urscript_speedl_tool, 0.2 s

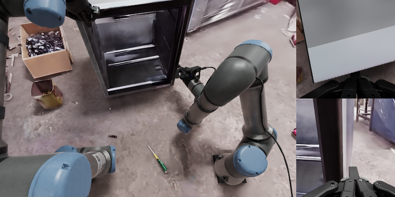R 199 763 704, -33 21 92, 94 0 34, 0. L -224 390 582, 0 90 43, 100 0 -1, 1. Camera 938, 1 85 53, 100 -1 0

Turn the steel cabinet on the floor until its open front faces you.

speedl(in_tool([0.001, -0.008, 0.005, -0.04, 0.00, 0.00]), a=5) # right
rq_move(255) # right
speedl(in_tool([0.005, -0.010, 0.006, 0.00, 0.00, 0.00]), a=5) # left
rq_move(253) # left
